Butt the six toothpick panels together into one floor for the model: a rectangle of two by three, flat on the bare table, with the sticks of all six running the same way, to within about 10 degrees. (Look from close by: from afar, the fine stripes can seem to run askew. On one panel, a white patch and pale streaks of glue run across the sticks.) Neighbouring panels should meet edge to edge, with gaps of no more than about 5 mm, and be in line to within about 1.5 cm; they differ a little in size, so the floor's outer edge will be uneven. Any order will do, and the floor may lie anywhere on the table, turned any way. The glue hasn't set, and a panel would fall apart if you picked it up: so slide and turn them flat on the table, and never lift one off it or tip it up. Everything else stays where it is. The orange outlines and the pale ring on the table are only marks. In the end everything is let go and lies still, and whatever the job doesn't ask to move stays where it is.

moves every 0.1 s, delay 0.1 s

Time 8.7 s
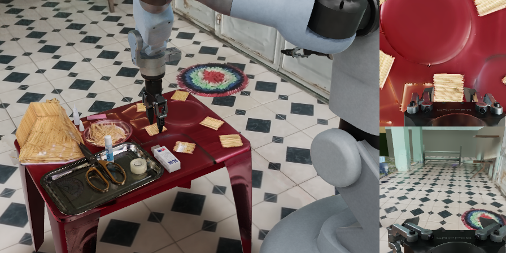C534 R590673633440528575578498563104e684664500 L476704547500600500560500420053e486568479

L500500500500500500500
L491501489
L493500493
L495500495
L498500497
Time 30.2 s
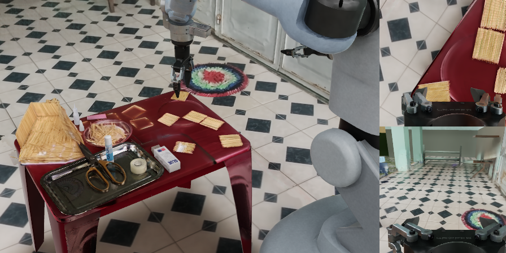C534 R590673633440528575578498563104e684664500 L497696590501600500459500409077e506568517

L497505513
L499504511500498500500e500516503
L499503509e498516501
L501503509
L499503507500499499500
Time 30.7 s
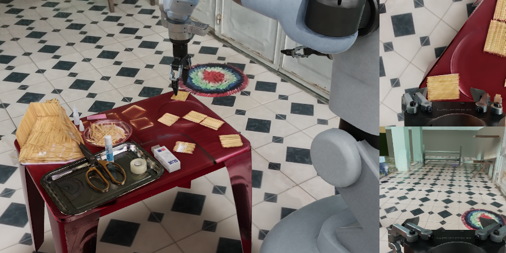C534 R590673633440528575578498563104e684664500 L495698596500600500462500408077e507574519

L500503507
L500503506
L501503504
L502502502e498506499
L503501500e497504498
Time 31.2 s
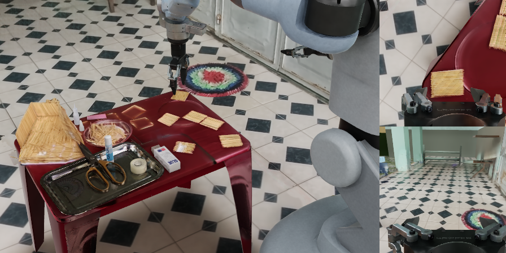C534 R590673633440528575578498563104e684664500 L494698598500600500463500407077e509577521

L503501500
L502502499
L502501500
hold
hold
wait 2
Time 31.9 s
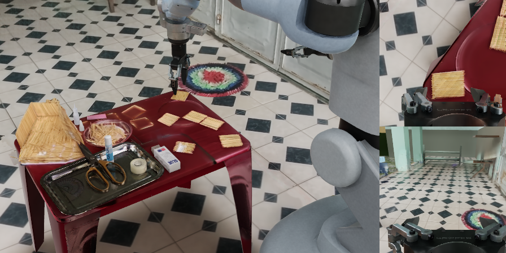C534 R590673633440528575578498563104e684664500 L495699599501600500463500407077e508579521

hold
L500506500
L500512500
L500514500
L500511500
L499506500
L498504499e496508496
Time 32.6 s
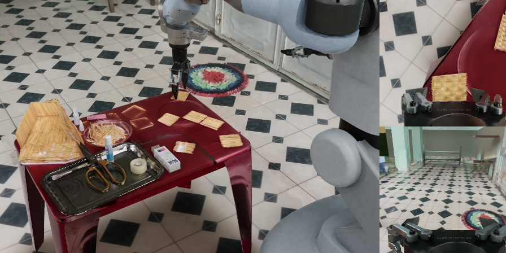C534 R590673633440528575578498563104e684664500 L495703599501600500463500407077e509582521

L498501499500499501484e495507495
L501500500500498499484
L501499498500496499488
L499500495500492500500
L498500490500486501500
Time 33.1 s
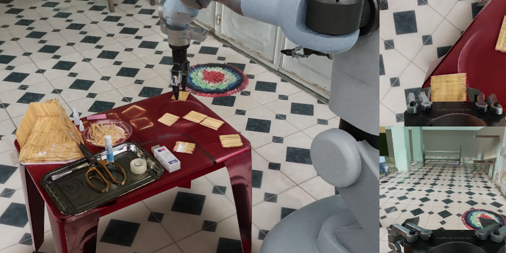C534 R590673633440528575578498563104e684664500 L495704598501600500467500406064e507583520

L498500487500482500500
L499500485500481499500
L499499485499482500500
L500499485499482500500
L500499486500481500500e487501484
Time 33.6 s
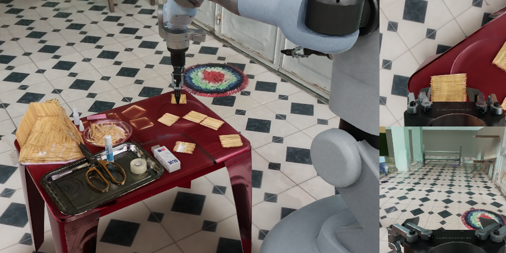C534 R590673633440528575578498563104e684664500 L493704592500600500498500400064e503581515

L499499486500481499500e487502483
L501500487500481499500
L501500487500481499500
L501499487500482499500
L500499487500482500500
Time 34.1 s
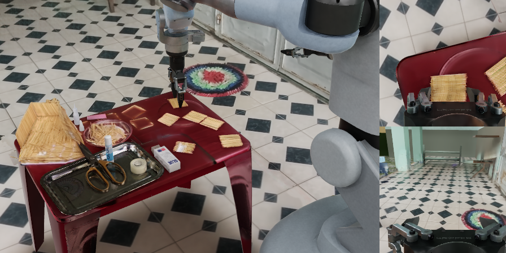C534 R590673633440528575578498563104e684664500 L492704586500600500533500405064e498581508

L499499487500481500500
L499499486500481499500
L500499487500481499500
L501499489500482500500
L502499490500485500500
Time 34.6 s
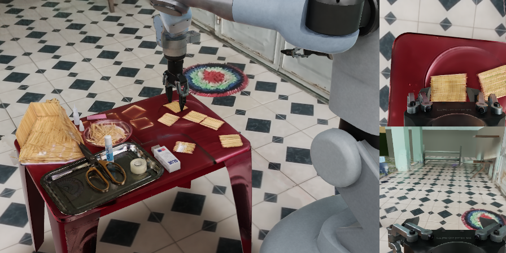C534 R590673633440528575578498563104e684664500 L491704579500600500563500422064e493581501

L501499492500489499500
L501499494500490499500e498492497
L500499494501489500500e499489498
L498499492500491501500
L497499492499496500500
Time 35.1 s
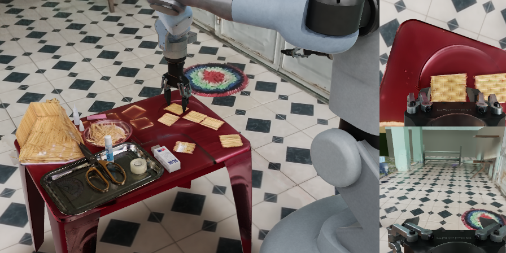C534 R590673633440528575578498563104e684664500 L491704576500600501578501437064e492580498

L496499493
L497499496e502491502
L498499498e502491503
L498499498
hold
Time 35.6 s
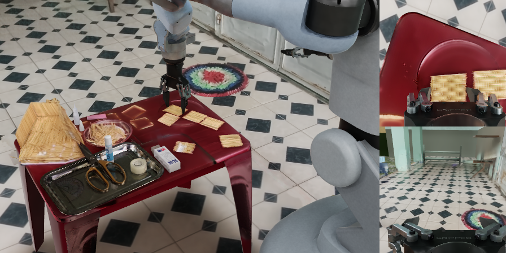C534 R590673633440528575578498563104e684664500 L490704573500600500579500439064e492577499

hold
hold
L500499500500500500505
L500499500500500500505
L499499501499500498500
L498499502498500496500e510490516
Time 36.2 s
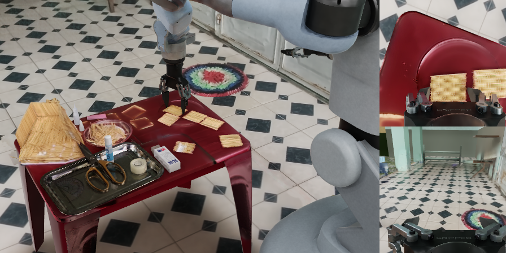C534 R590673633440528575578498563104e684664500 L491704573501600500579499439067e493576499

L496499503497500497500e512488520
L495498499496500498500
L500499497
L505500496
L508500494e505488505
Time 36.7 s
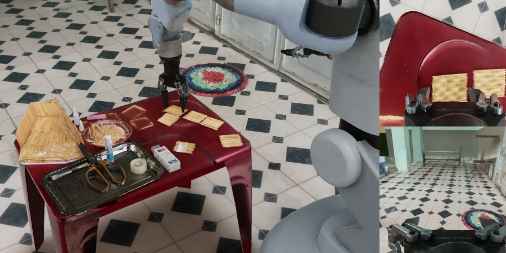C534 R590673633440528575578498563104e684664500 L490703573505600496579493439068e496573504

L507499496e507486508
L502499496
hold
L500494501
L499488502e508484507
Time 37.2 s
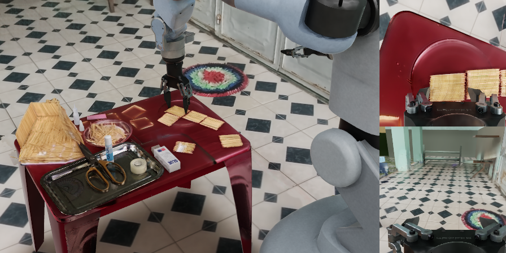C534 R590673633440528575578498563104e684664500 L492703572505600496579493439068e497569505

L508484491500495500507e505474499
L516484479500491501507
L519489477499492500506
L523492478500491500500
L526493478501488500500e500478488
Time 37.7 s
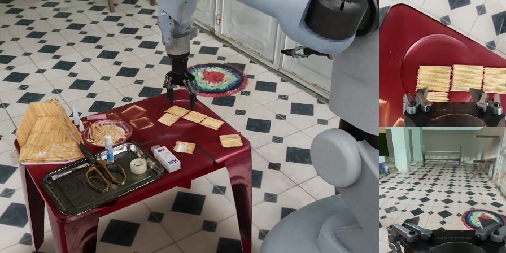C534 R590673633440528575578498563104e684664500 L497697565504600497586495449075e496560501

L529494474500488499500e506472494
L524496472499489501500
L525497471499488501500
L526499471500489500500e504483493
L526499472500489501500
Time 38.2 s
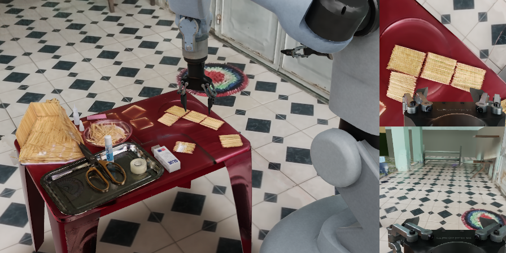C534 R590673633440528575578498563104e684664500 L510695553504600499596496471075e497552495

L525500471500488501500
L527501473500488500500
L526502473500488500500e514482509
L525503475500489501500e517480515
L518503475499491502500
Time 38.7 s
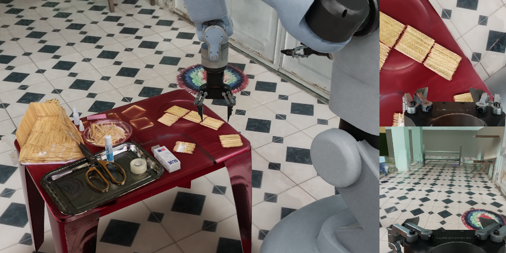C534 R590673633440528575578498563104e684664500 L521696542503600500600497492075e498546494

L515503482499493500500
L513503487500494500500
L510503490501494500500e506496506
L511504490500495500500e506496507
L507503492500497500500
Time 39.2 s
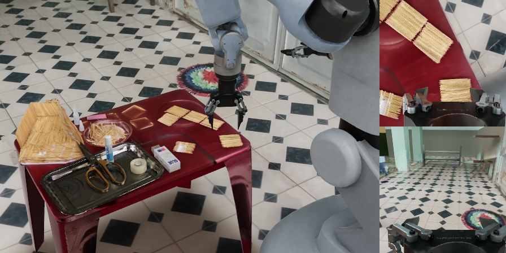C534 R590673633440528575578498563104e684664500 L528697532500600500600500506075e501543496

L506502494500497500500
L506503494500497500500
L507503495500497500500
L507503495
L507502496501498499500
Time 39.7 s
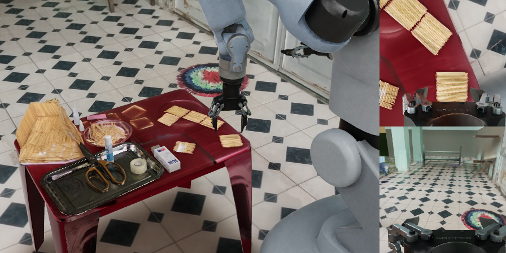C534 R590673633440528575578498563104e684664500 L531698529499600500599501511075e502543497

L505502498
L503501499
hold
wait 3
L500507501
L500513501
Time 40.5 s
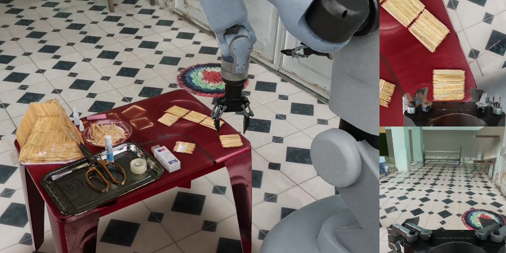C534 R590673633440528575578498563104e684664500 L532699528500600501599500512075e501544497

L500513500
L500511500
L500507501
L500504501
L500501501500500500484
